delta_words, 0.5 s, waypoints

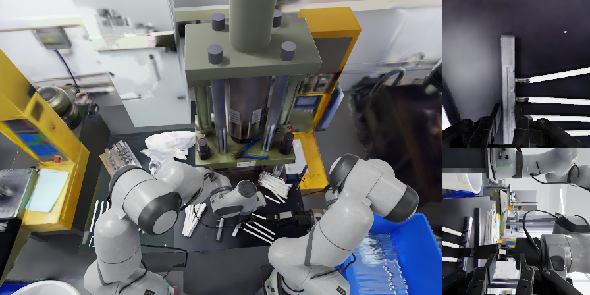R 183 1141 352, -100 0 1, 0 -100 1, 36. L 69 1246 391, -1 100 1, 88 1 -47, 24. Camera 1327, -2 85 53, 100 2 0

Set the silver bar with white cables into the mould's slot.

R right 0 close 1 L right 1 tipaway 0 close 24
